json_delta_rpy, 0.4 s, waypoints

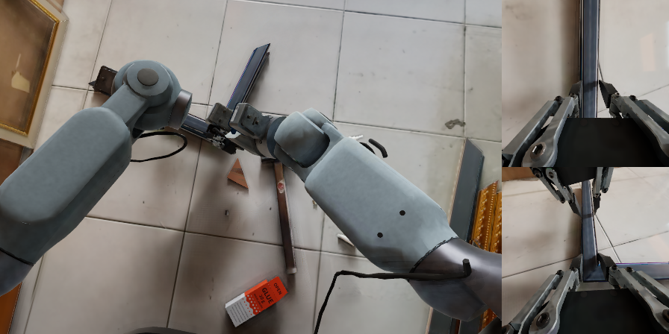R 468 150 37, 21 67 -71, 97 -23 7, 31. L 493 258 42, 27 25 -93, 95 -22 22, 32. Camera 248 0 737, 20 6 -98, 17 -99 -2

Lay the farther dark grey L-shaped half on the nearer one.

{"right": {"position": {"x": 0.6, "y": -1.5, "z": -10.9}, "rotation": {"roll": -0.2, "pitch": -0.1, "yaw": 0.3}, "grip": 0.14}, "left": {"position": {"x": 0.0, "y": -1.4, "z": -11.5}, "rotation": {"roll": 0.0, "pitch": -0.1, "yaw": -0.2}, "grip": 0.14}}
